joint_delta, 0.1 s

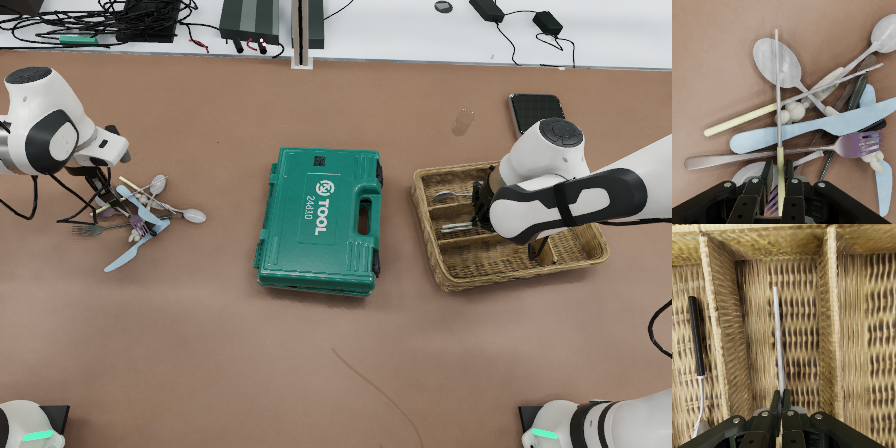R joints 2 13 11 -145 -6 161 101, 453 -377 42, 0 1 -100, -98 -18 0, 5. L joints 10 24 -17 -133 -1 148 52, 491 465 28, -18 -12 -98, -79 -57 21, 16. Camera -2 2 903, 45 -5 -89, 0 -100 6

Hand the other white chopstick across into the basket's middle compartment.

R500503499501499502500495 L499503501500501504499501
